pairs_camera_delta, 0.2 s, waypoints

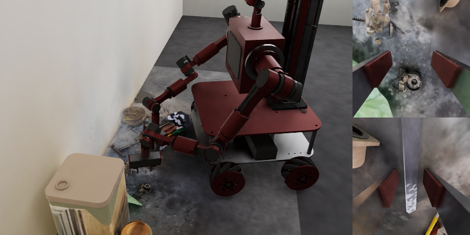R -126 191 2089, -4 85 52, -72 -39 58, 38. L -169 273 1834, -11 56 82, 98 -10 19, 62. Camera 1355, 0 -83 -56

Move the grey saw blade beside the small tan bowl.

R: grip=-1 | L: position x=+0 y=-3 z=+1 rotation rx=-0.1 ry=-0.2 rz=-0.1 grip=-1
